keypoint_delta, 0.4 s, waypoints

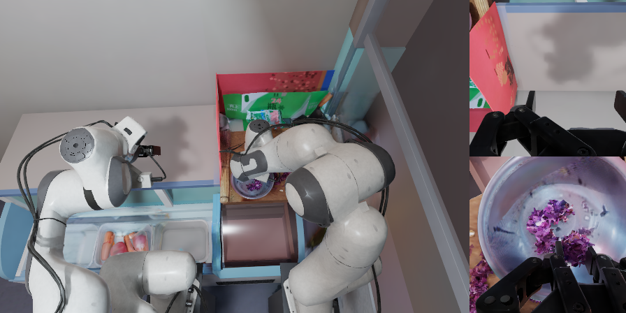R 49 1064 539, -5 100 -1, -93 -4 37, 28. L -313 731 448, 0 88 48, -100 2 -3, 87. Camera 1136, -2 86 51, 100 2 0

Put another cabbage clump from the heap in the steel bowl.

R499520494504499500496499505 L500500500495500500504500500
